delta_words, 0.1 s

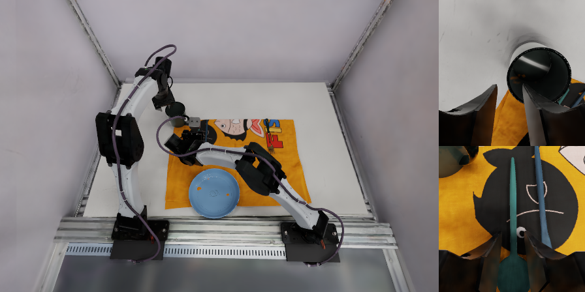R -106 829 486, 7 53 85, 100 -2 -7, 30. L -239 724 604, -22 87 44, 91 2 42, 33. Camera 850, 0 87 49, 100 0 0

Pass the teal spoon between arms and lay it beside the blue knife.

R left 2 up 16 tipleft 1 open 1 L right 0
